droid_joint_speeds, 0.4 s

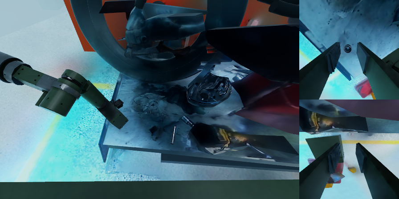R joints 73 36 -45 -130 131 84 63, 263 -410 223, 0 0 -100, -10 -99 0, 31. L joints -11 71 12 -128 -79 70 -67, 436 120 50, 18 -18 -97, -70 -71 0, 34. Torso joints 427. Base. Head 0 52. Camera 141 -2 555, 61 -1 -79, -1 -100 0

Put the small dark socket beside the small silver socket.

[0.00, 0.00, 0.00, 0.00, 0.00, 0.00, 0.00, 0.65, -0.08, 0.00, -0.08, 0.00, -0.12, 0.02, 0.03, 0.61, 0.000, 0.000, 0.000, 0.000, 0.00, 0.00]
